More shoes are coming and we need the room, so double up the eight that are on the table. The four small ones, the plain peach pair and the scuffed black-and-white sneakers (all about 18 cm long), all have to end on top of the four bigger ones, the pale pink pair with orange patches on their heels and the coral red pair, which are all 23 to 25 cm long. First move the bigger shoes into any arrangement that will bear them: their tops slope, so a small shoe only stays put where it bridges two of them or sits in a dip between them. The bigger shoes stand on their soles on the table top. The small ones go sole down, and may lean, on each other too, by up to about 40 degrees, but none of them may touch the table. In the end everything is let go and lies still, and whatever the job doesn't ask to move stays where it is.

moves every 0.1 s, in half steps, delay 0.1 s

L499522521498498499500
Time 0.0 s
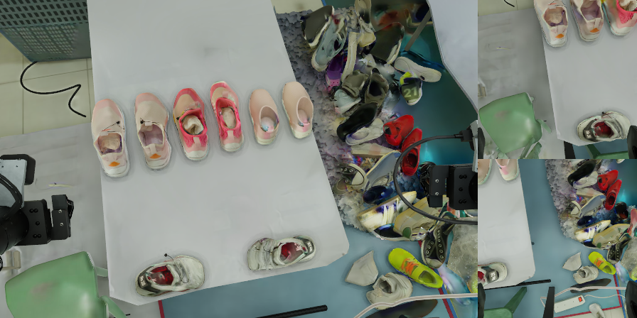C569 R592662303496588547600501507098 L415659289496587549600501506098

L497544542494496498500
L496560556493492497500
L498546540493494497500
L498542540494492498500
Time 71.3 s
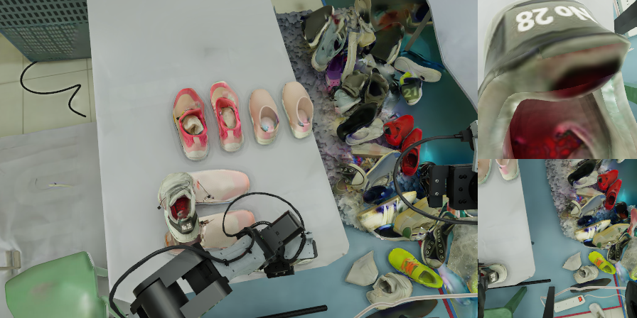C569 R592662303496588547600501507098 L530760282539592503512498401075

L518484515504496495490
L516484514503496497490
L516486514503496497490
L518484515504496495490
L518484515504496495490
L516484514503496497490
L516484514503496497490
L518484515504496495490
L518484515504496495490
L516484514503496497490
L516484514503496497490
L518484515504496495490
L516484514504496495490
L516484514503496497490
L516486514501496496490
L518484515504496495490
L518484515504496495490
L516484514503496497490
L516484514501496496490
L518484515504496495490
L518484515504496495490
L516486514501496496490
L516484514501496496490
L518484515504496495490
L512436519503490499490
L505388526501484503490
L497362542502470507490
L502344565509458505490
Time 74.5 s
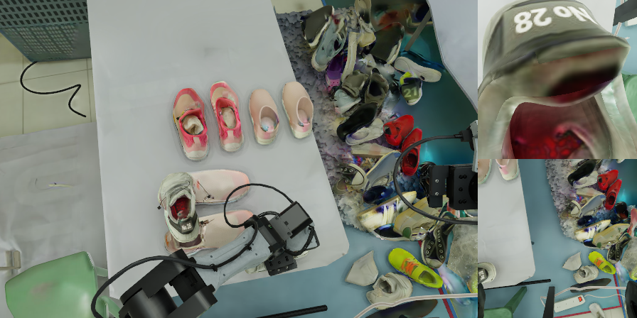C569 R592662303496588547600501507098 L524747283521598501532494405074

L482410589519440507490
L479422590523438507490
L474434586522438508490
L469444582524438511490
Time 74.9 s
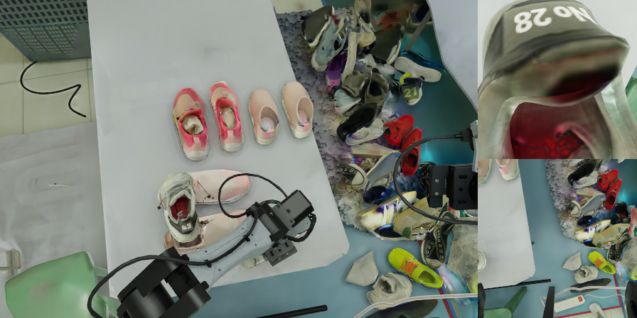C569 R592662303496588547600501507098 L519741291511599508554500416074

L467452584523438513490
L465464583525438514490
L459470581525436514490
L457468580529436515490
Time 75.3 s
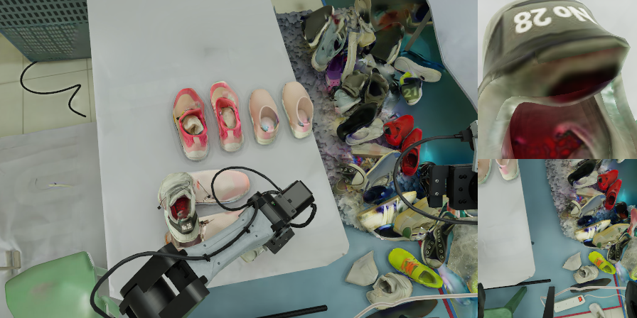C569 R592662303496588547600501507098 L514739298499599514574511433074

L457464580531438514490
L458462583534438513490
L457464582536438513490
L455466581538438512490
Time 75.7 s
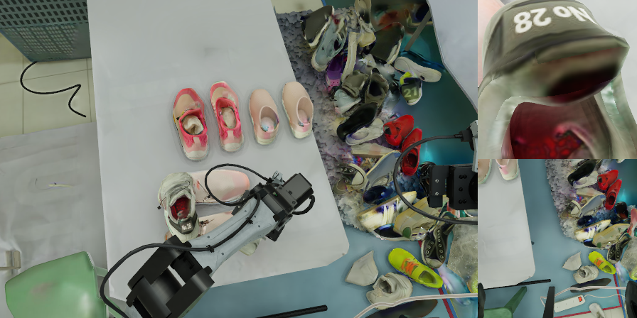C569 R592662303496588547600501507098 L508739305485597520587522456074

L453466581542440514490
L452468578542442514490
L455466575543448512490
L461466569540456508490
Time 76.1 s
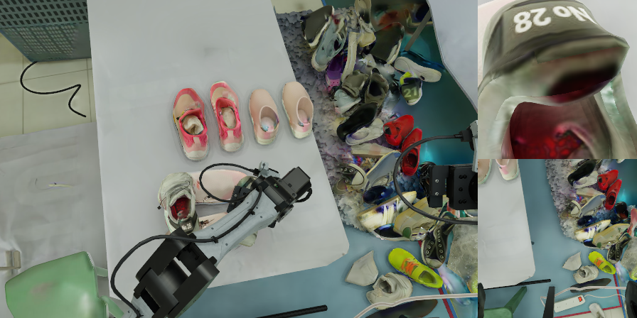C569 R592662303496588547600501507098 L502741311472593526593533482074

L467468560536464507490
L471470555531470507490
L475472550530474507490
L476472548528478506490
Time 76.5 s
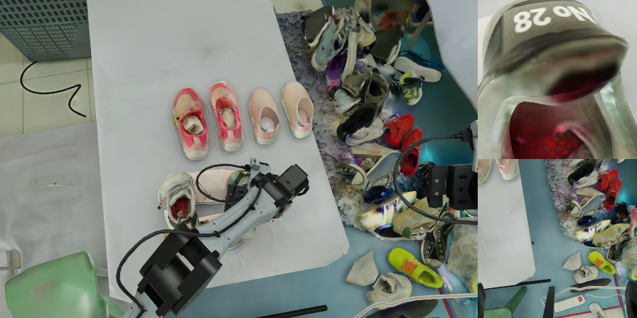C569 R592662303496588547600501507098 L500742314467590529593536495074

L476470548526480505490
L477470549526480505490
L479472550528480506490
L483468545526484505490
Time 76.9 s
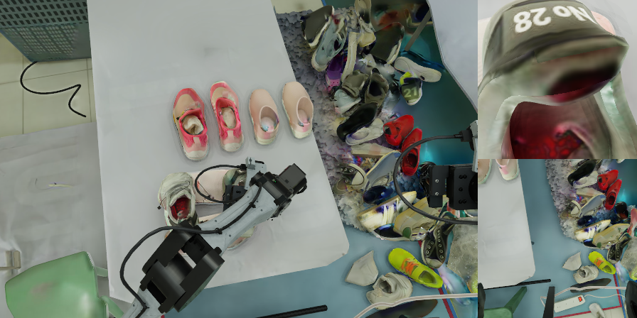C569 R592662303496588547600501507098 L497744316463588530592538504074

L485464541522488504490
L489458541520490503490
L490458539520492503490
L490460539520492503490
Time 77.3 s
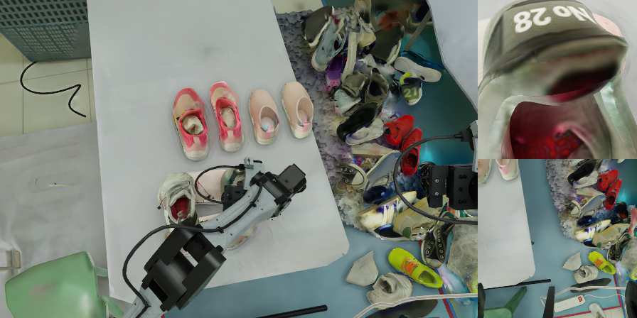C569 R592662303496588547600501507098 L497745316462587531592538506074

L489460536518492503490
L487462536518494503490
L489460536518494503490
L485460535518494504490
L485462535518494504490
L485460535518494504490
L486460533518494504490
L486460533518494504490
L485462535518494504490
L486462533518494504490
L486460533518494504490
L486462533518494504490
L486462533518494504490
L486462533518494504490
L486460533518494504490
L486462533518494504490
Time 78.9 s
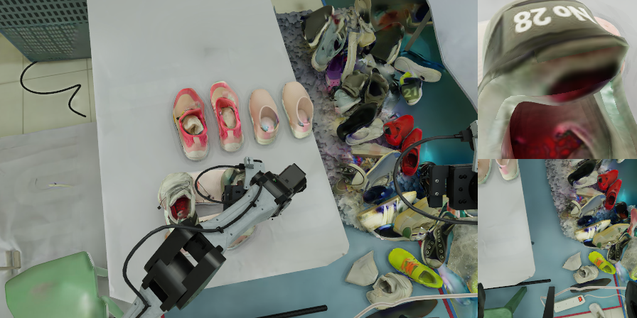C569 R592662303496588547600501507098 L497744317461587531592539507074

L488462532516494504490
L491464529514494503490
L493464530515494501490
L494466528515496501490
